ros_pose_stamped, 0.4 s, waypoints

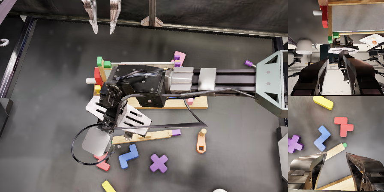R 14 47 65, -20 7 -98, 30 95 1, 40. L 209 98 237, -77 -9 -64, 9 -100 3, 27. Camera -168 -42 699, 42 5 -90, 11 -99 -1
right_pose: {position: {x: 0.0139, y: 0.0472, z: 0.0654}, orientation: {x: -0.151, y: -0.983, z: -0.022, w: 0.104}}
right_gripper: {position: 0.0395}
left_pose: {position: {x: 0.2093, y: 0.0980, z: 0.2367}, orientation: {x: 0.904, y: 0.032, z: -0.425, w: 0.032}}
left_gripper: {position: 0.0271}

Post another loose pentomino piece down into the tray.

right_pose: {position: {x: 0.0005, y: 0.0683, z: 0.0598}, orientation: {x: -0.167, y: -0.973, z: -0.028, w: 0.157}}
right_gripper: {position: 0.0399}
left_pose: {position: {x: 0.2093, y: 0.0980, z: 0.2366}, orientation: {x: 0.904, y: 0.032, z: -0.425, w: 0.032}}
left_gripper: {position: 0.0276}
